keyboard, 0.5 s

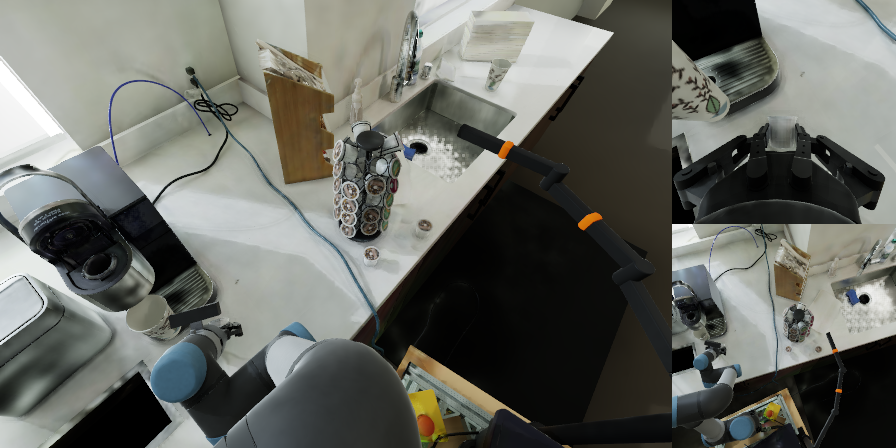R -281 765 223, -15 87 48, 95 0 30, 36. Camera 817, 0 82 58, 100 0 0

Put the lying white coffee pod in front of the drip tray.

> f5 x36
